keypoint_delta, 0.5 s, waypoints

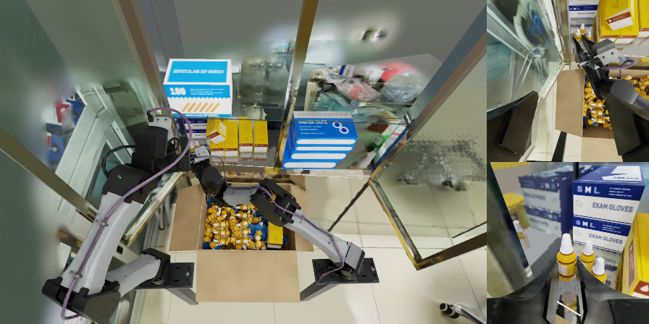R -203 872 630, -43 -18 88, 90 1 44, 21. L -217 650 448, -2 56 83, 100 2 1, 87. Camera 958, 0 83 55, 100 0 0

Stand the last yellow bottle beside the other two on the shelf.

R499516507510509505484508493 L500500500
